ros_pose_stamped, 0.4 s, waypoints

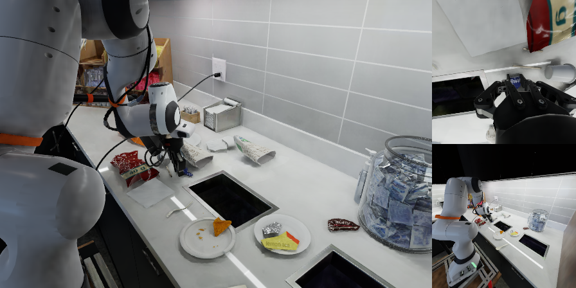R 441 416 15, 14 4 -99, 9 99 5, 32. Camera 57 -417 574, 50 75 -44, 83 -55 0
pose: {position: {x: 0.4412, y: 0.4162, z: 0.0151}, orientation: {x: 0.047, y: 0.996, z: 0.023, w: 0.068}}
gripper: {position: 0.0323}

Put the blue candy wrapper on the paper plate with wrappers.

pose: {position: {x: 0.4424, y: 0.4177, z: 0.0160}, orientation: {x: 0.046, y: 0.996, z: 0.031, w: 0.070}}
gripper: {position: 0.0000}
